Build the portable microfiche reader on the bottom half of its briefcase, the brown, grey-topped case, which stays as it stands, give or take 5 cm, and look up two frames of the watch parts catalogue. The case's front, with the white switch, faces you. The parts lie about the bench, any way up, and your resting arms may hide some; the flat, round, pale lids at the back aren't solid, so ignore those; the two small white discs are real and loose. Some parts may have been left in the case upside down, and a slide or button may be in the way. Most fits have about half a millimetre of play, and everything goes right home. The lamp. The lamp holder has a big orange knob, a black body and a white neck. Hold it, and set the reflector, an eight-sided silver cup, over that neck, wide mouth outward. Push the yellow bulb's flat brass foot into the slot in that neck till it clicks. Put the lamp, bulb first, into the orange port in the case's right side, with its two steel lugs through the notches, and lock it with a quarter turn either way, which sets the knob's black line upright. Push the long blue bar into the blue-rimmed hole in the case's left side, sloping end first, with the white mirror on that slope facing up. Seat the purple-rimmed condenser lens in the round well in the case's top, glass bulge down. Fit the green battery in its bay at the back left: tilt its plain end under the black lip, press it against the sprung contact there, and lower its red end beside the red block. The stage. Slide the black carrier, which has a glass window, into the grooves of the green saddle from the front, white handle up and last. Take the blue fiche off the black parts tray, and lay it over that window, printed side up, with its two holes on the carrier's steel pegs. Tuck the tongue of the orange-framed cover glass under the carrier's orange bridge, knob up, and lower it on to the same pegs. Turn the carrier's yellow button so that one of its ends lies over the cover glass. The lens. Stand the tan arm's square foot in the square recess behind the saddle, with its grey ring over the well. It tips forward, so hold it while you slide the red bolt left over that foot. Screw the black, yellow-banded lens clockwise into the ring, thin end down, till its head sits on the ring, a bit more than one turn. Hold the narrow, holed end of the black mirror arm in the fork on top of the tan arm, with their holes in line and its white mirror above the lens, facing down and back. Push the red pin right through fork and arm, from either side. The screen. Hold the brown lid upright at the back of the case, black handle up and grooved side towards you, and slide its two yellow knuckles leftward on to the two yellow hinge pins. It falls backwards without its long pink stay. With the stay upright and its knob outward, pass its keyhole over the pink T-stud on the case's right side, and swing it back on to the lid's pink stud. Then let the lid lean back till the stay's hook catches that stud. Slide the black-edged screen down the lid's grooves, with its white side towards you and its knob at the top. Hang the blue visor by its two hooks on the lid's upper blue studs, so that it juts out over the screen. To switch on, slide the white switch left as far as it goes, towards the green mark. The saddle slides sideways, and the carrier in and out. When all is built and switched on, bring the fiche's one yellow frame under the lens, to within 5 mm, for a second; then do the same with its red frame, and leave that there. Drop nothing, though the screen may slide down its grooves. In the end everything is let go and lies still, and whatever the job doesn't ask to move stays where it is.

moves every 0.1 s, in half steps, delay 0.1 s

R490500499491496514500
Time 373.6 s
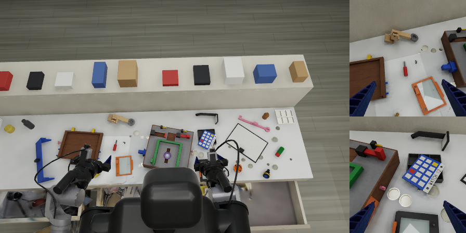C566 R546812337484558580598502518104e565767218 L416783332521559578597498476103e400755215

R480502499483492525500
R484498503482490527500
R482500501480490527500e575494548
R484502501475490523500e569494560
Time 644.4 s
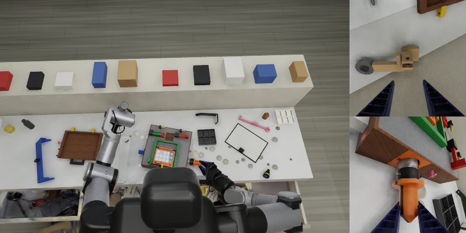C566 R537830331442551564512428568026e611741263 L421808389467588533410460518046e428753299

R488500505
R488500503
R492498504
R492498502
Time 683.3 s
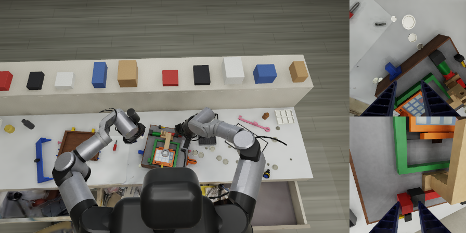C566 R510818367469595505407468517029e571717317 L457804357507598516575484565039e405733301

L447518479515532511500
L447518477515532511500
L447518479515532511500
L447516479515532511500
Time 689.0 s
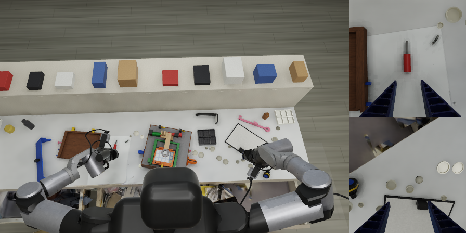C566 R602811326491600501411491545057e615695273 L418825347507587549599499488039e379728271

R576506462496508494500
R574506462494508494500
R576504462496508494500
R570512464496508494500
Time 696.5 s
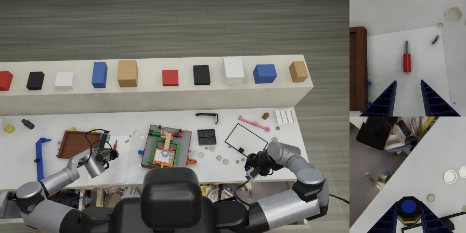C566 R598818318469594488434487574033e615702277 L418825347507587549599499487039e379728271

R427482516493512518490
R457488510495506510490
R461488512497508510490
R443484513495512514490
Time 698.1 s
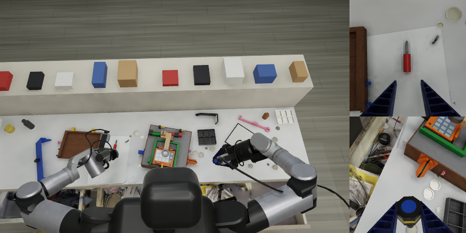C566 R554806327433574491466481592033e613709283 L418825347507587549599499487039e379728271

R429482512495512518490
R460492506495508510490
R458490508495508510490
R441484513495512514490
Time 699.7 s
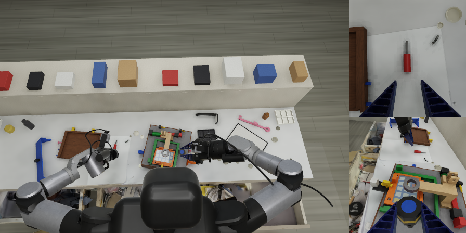C566 R510795336410543507503490599033e607722289 L418825347507587549599499487039e379728271

R427480510493512518490
R460490508497508510490
R462492506497508510490
R455494512495510512490
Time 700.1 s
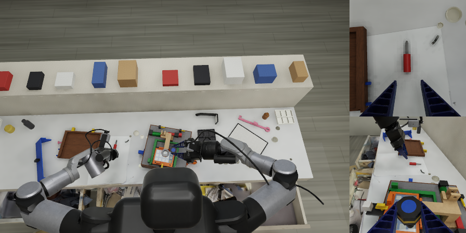C566 R499792338407534513511494599033e604728290 L418825347507587549599499487039e379728271

R450492505495508512490
R463494508497508510490
R476496505498506508490
R488508503
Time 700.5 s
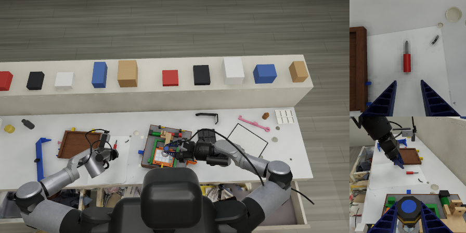C566 R491791340405528517517498599033e601733291 L418825347507587549599499487039e379728271

R496516504
R498518502
R500514502
R500514502
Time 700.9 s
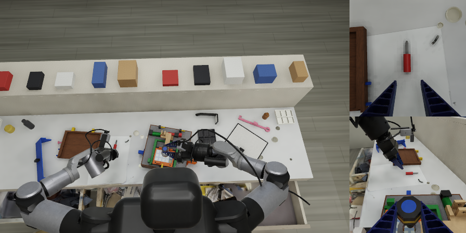C566 R489794340405526518518499598033e600737291 L418825347507587549599499487039e379728271

R498514502
R498514502500502502490
R500510502
R502506502
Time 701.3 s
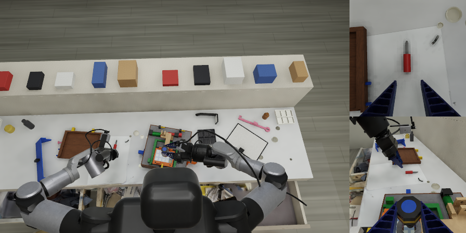C566 R488796340405526518519499598033e599739290 L418825347507587549599499487039e379728271

R500500502
hold
hold
R500504500
R502510500498500500490
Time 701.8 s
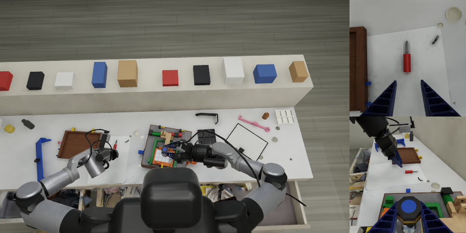C566 R488797340405526519519499598033e598740290 L418825347507587549599499487039e379728271

R502514498496498502490
R502514498
R502514500
R502514500498500500490
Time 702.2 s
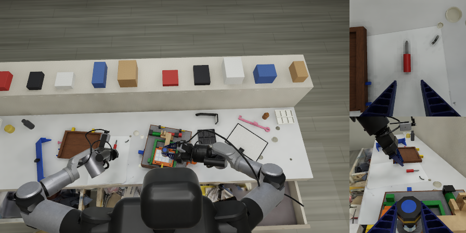C566 R488799340405525517518501598033e597741290 L418825347507587549599499487039e379728271

R502510500
R502508500
R500508500
R500508500
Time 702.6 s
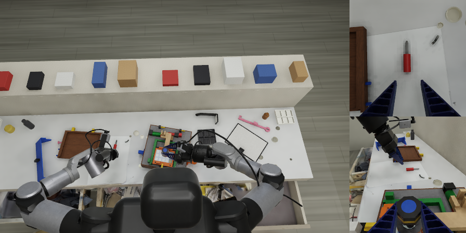C566 R489801340405525517518502598033e597742290 L418825347507587549599499487039e379728271

R500508500
R500508498
R500506498
R502506500
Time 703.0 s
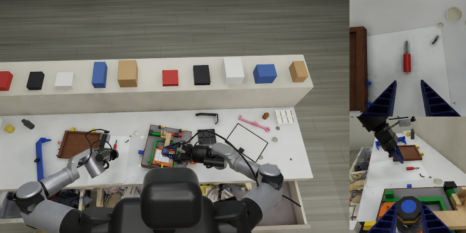C566 R488802340405525517518502598033e596743290 L418825347507587549599499487039e379728271

R500508500
R500508500
R500506500
R502504500
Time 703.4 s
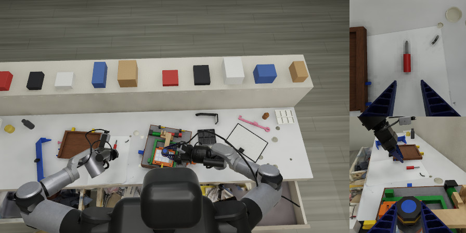C566 R488803340405525517518502598033e595744290 L418825347507587549599499487039e379728271

R500500500
hold
hold
hold
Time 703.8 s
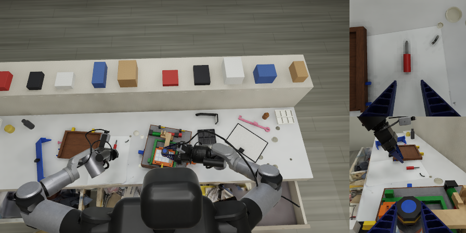C566 R488803340405525517518502598033e595744290 L418825347507587549599499487039e379728271

hold
R500500500500500500514
R500500500500500500512
R500500500500500500509
hold
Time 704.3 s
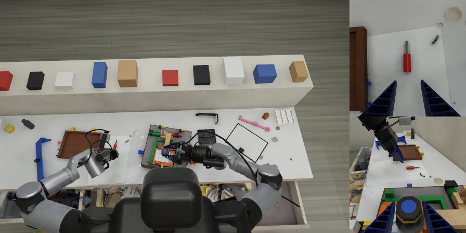C566 R488803340405525517518502598043e596744290 L418825347507587549599499487039e379728271

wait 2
R508476498498504502500
R514450499496506502500
R508452498486516503500
R500466500480526505500
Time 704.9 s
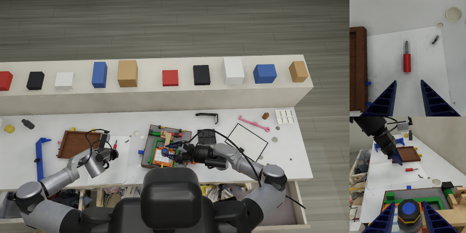C566 R490798340406525521523505597043e599741288 L418825347507587549599499487039e379728271

R498478494478528505500
R500482496478528505500
R498482498478528505500
R498484498478530505500
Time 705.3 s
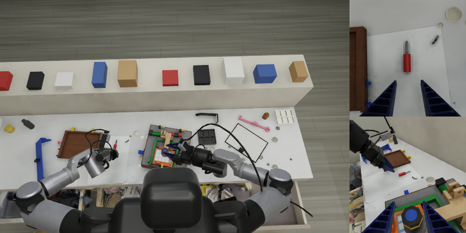C566 R491794341411527536542521588043e603740284 L418825347507587549599499487039e379728271

R498484498478530505500
R498486498478530507500
R498488498478528507500
R498490498476528505500
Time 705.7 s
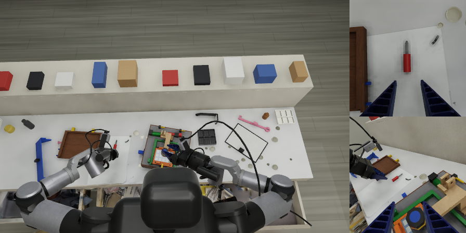C566 R491791341420532551560536572043e604743279 L418825347507587549599499487039e379728271

R498492500478530505505
R496492498478528507505
R498496496478528505500
R498496500478530505500e471544482
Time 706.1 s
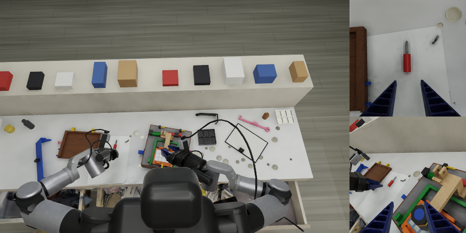C566 R491791341431540561572548550047e601749276 L418825347507587549599499487039e379728271

R496498498478530507500e465548482
R500498498478530505500
R500498500478528505500
R498498500478528505500
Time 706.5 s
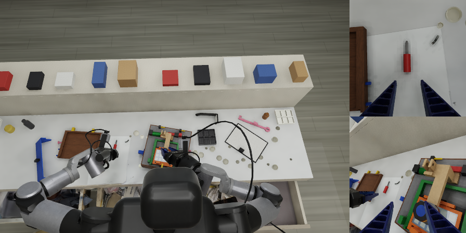C566 R492791341445549568579557524047e594757274 L418825347507587549599499487039e379728271

R500498500478530505500
R496496500480528505500
R498498500480528505500
R498498502478530505500e434532504
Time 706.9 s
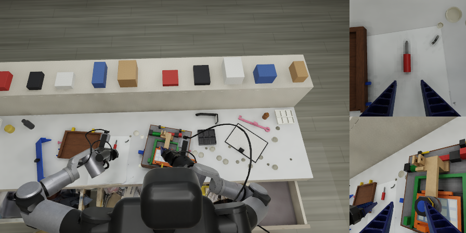C566 R492791341458559569579561496047e583764275 L418825347507587549599499487039e379728271

R498496502478530505500e430530506
R500498502478530505500
R502500502478530505500
R500500502478528505500
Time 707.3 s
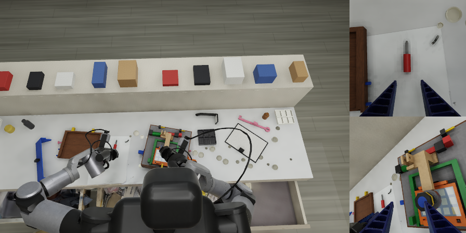C566 R492791341472569566573560469047e569769277 L418825347507587549599499487039e379728271

R500500500478528503500
R500500500478530503500
R498500502478530505500e458486538
R500502502478530505500e509442593
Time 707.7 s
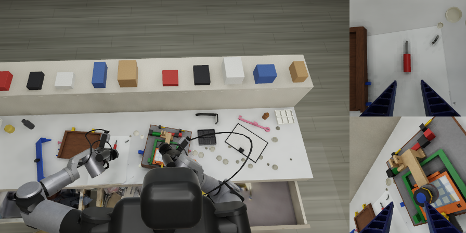C566 R492791340483579559562555444047e557769283 L418825347507587549599499487039e379728271

R502500504480528503500
R506498508482526499500
R502502504480526501500e502426572
R502504504480528501500e493442552
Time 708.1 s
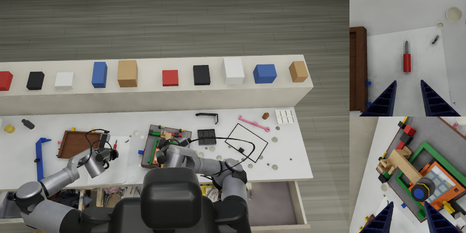C566 R492792340492588547545545423047e559756300 L418825347507587549599499487039e379728271

R502504504480528501500
R502506502478528503500
R500508500476530505500e487472521
R500508500478530503500e489472519
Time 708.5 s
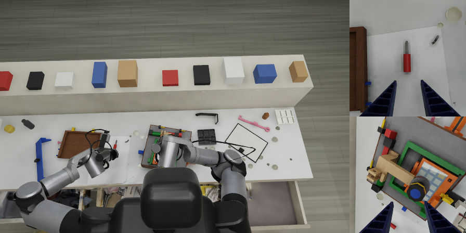C566 R493793339499594533526532409047e557748307 L418825347507587549599499487039e379728271

R502508502480530503500
R500510500478530503500
R500512500476530503500
R500512500476530505500e495478514
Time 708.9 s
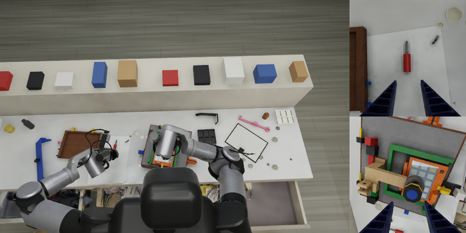C566 R493795339502598517504517402047e554744310 L418825347507587549599499487039e379728271

R500514498478530505500e501474514
R502514502480530503500
R500510500486516501500
R498502500494504502500
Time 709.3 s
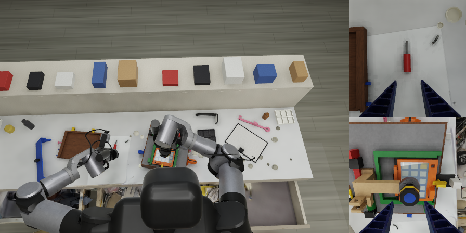C566 R493798339502600502484502401047e553741312 L418825347507587549599499487039e379728271

Re506486506
Re506486506
hold
hold
